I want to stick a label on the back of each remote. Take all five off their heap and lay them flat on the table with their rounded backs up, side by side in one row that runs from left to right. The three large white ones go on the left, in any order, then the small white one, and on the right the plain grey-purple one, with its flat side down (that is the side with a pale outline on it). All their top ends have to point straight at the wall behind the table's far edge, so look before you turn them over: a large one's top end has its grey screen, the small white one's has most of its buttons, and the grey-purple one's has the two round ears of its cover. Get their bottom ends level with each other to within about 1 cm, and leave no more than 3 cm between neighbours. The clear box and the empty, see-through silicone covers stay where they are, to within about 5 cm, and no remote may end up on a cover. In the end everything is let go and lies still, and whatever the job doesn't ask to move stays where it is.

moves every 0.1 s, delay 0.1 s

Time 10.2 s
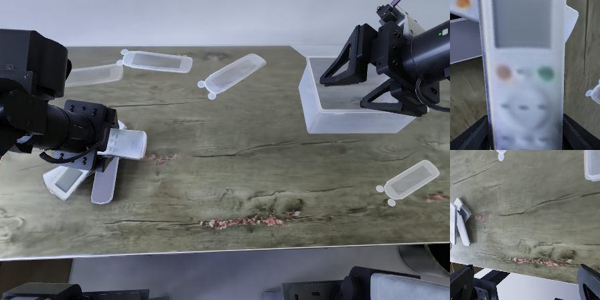C561 R543577318452584525585552490081 L452607313520589541516456588051

R468507498491502521500 L541465505517510480490
R473505498492501518500 L535470505514508483490
R471506498491502519500 L538467505516509481490
R468505498490502521500 L542465506517509479490
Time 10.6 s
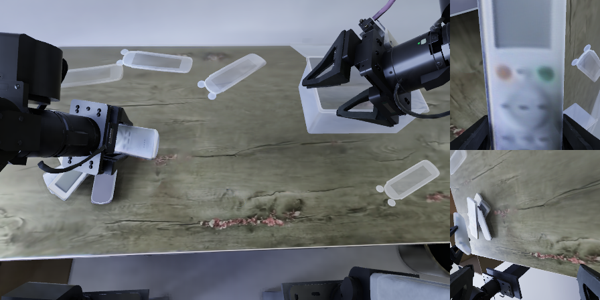C561 R536580318440577522575564484081 L460602312535581547514446583051

R463507497489502524500 L548465504520511477490
R462507497488503526500 L551463504522512475490
R462506499488503527500 L551463505523512474490
R462504500488503527500 L551462506523512473490
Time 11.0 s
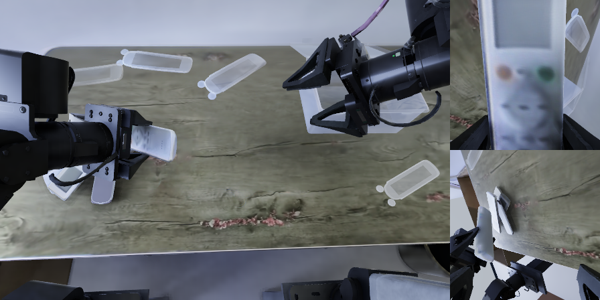C561 R527584317425564516560576474081 L472600310553567552509435575051

R462502500489503528500 L552459507524513472490
R462502501489503528500 L552456507525513472490
R472498501493502521500 L539456507522510478490
R475494502495502519500 L536454506522509479490
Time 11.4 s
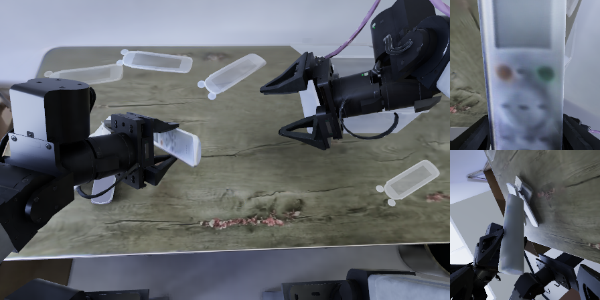C561 R518588317415550513543583464081 L482599309567552553502427569051

R477491502496502518500 L533453506522509479490
R477494499495501518500 L534457503522510480490
R483491498497500514500 L527461502518509484490
R485488500499500512500 L524460502517508485490
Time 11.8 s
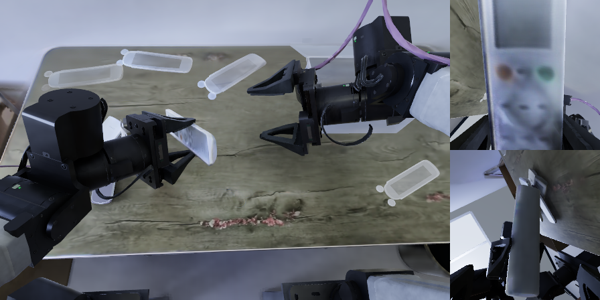C561 R513590318409539514529585457081 L489596310575537555494421561051

R487488499500499511500 L522460501517507486490
R486490496499499511500 L522464498516508486490
R487491496499499510500 L520467497515507487490
R488491496500499509500 L518466498515507488490
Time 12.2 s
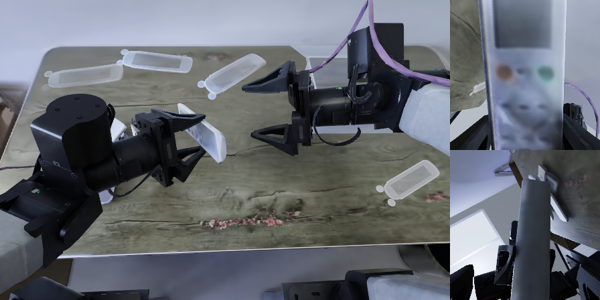C561 R510590318407532515522586454081 L493594311578529555490419557051

R491490497501498508500 L516465498515507490490
R491490497501498508500 L516465498515506490490
R490491496500498508500 L516467496514507489490
R491493495500497506500 L514470495513506490490
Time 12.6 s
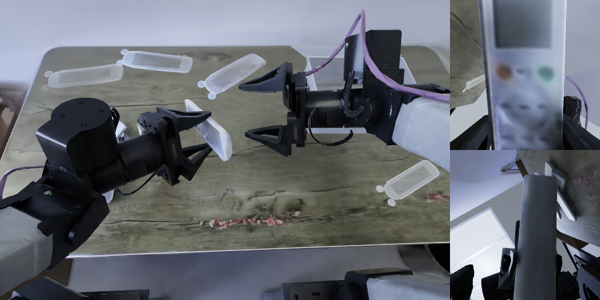C561 R508590318405528516517587453081 L496593311581523554487417554051

R493492495501497505500 L511471496512505492490
R495491496502497504500 L509470496512505493490
R496492495502497503500 L508470497511505494490
R496494494501497503500 L508472497510505494490
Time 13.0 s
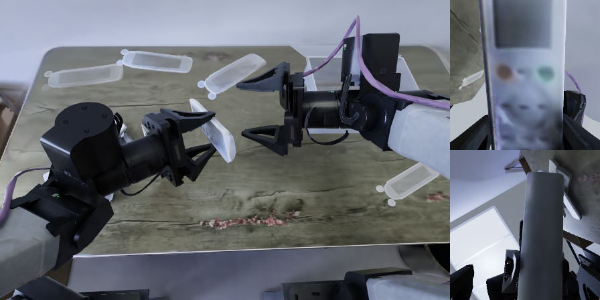C561 R508590319405526516516587453081 L496592311581521554486416553051

R496495494501497503500 L507473497510505494490
R496495494501498502500 L507474497509504495490
R498496496 L506478498508503496490
R499497498 L504482499506502497490
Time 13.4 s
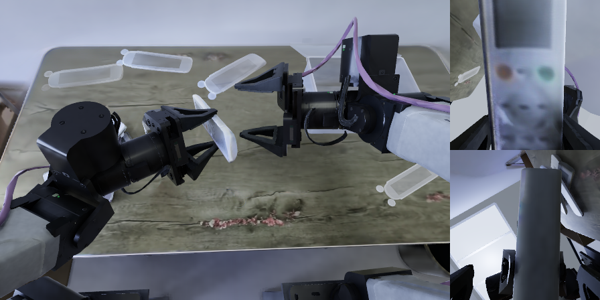C561 R507589318404524514515588454081 L498589310583516553485415550051

L502486501505501498490
L500490502503500499490
L500494502
L499498501
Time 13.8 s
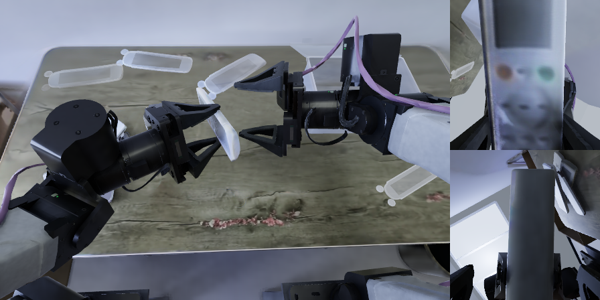C561 R507588317404524514515588455081 L498585310585512552484413546051

hold
L499502501
L499502501
L499502500
L499502500
L499503500
L499503501
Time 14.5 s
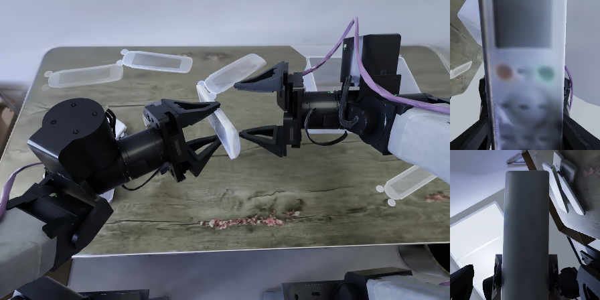C561 R507588317404524514515588455081 L498584310585511552483413546051

L500503501
L500503500
L500503500
L499502501
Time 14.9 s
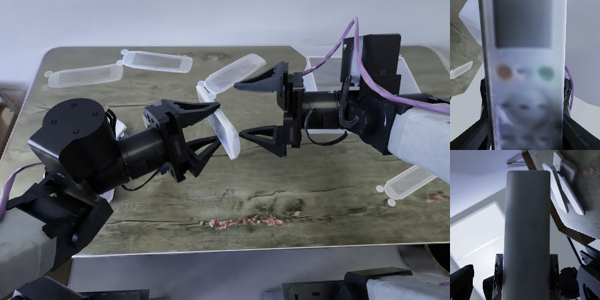C561 R507588317404524514515588455081 L498585310584512552484413546051

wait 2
R493503501
R486505503498500499500
R479506505
R477507509498502498500
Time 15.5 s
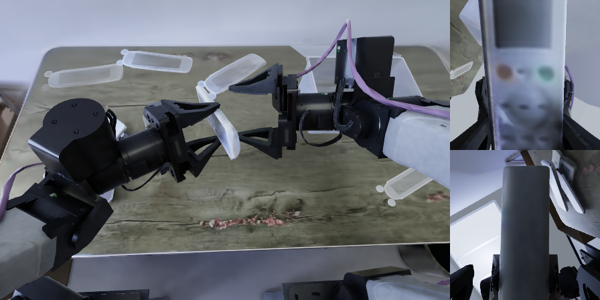C561 R503589316404524512516587454081 L498585310584512552484413546051

R479508510498503498500
R481508511498504499500
R485506511499504499500
R488505510500503499500
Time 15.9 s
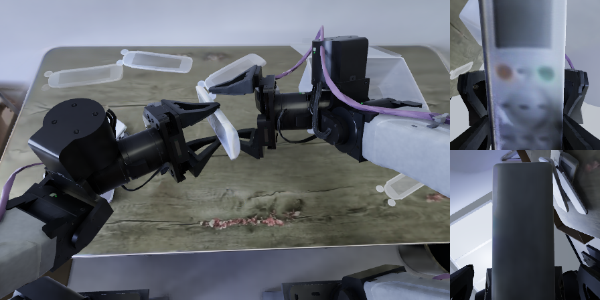C561 R496591317404526511517586452081 L498585310584512552484413546051

R493503509
R496502508
R498501508
R499501506
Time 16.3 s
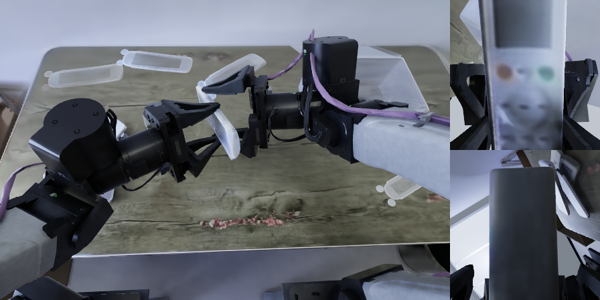C561 R494592318404526512517586452081 L498585310584512552484413546051

R499501506
R499501505
R499500505
R499498503
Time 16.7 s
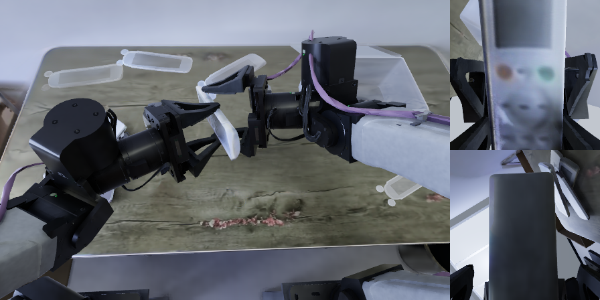C561 R494593319404527513517586451081 L498585310584512552484413546051

R499497502501501501460
R500497502501500501460
R500498501501500501476
R500498501500500500487
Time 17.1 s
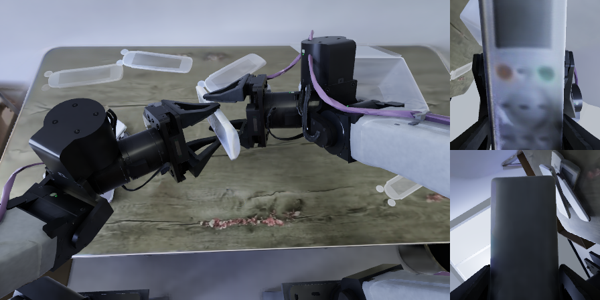C561 R494592320404526514517586452051 L498585310584512552484413546051

R500498501500500500487
R500498501500500500487
L500500500500500499525
L500500500500500499525
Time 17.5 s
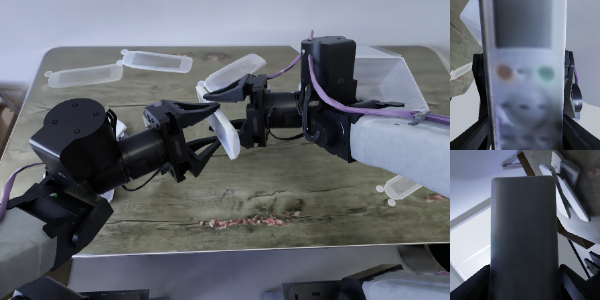C561 R494592320404526514517586452051 L498585310584512552484413546057

L500501499500500500517
L500503499
L500504499
L500504499
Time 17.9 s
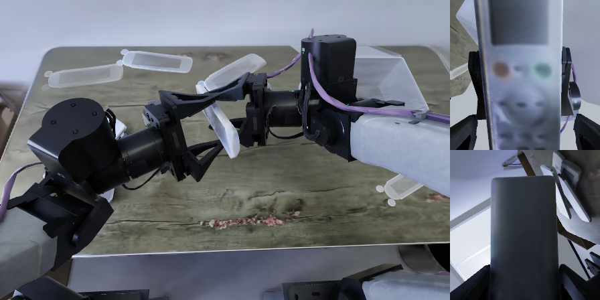C561 R494592320405526514517586452051 L498584310584511553483412545074

R501500499 L496503497499501501500
L493503495499501502500
R502501499501500499490 L485503490500504506500
R503503499502499498490 L478504486501506509500
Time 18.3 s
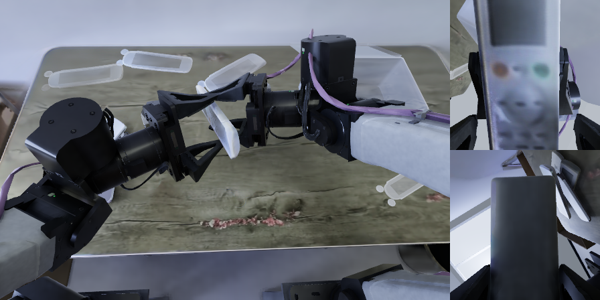C561 R494592320405527514517585451051 L497584310584511552484412545074

R506506499505499494490 L473509486502510514500
R508509500507499491490 L475515487503514518500
R511513499509498487490 L477519490503518521500
R513516498510498484490 L480521490503521522500
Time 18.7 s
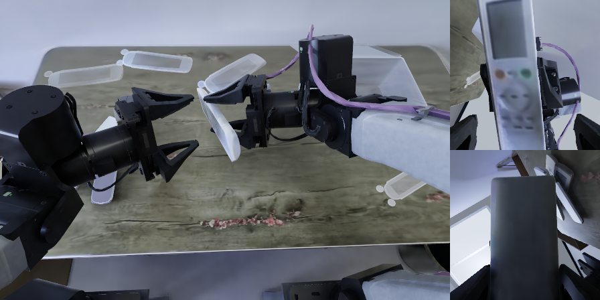C561 R495595319407534513525586456051 L485585310585524548503408539074

R516519498511498481490 L481525490503522523500
R518522497511497480490 L481526488503523522500
R520523496512497479490 L479526486503522522500
R521523496512497478490 L478524485503522521500
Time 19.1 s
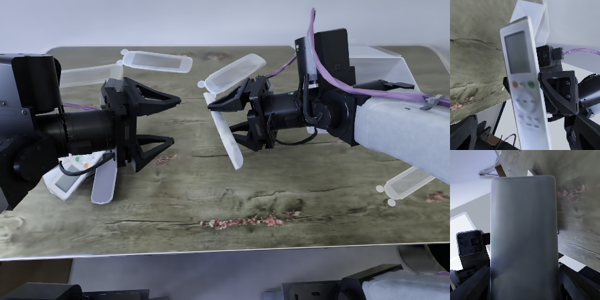C561 R499600319414550514542583464051 L477591313583542536531411532074

R521523496512497478490 L478523484504522521500
R520520497513497478490 L478522485504522521500
R520518497513497478490 L477522486504520522500
R520517497514496478490 L475521487503519522500
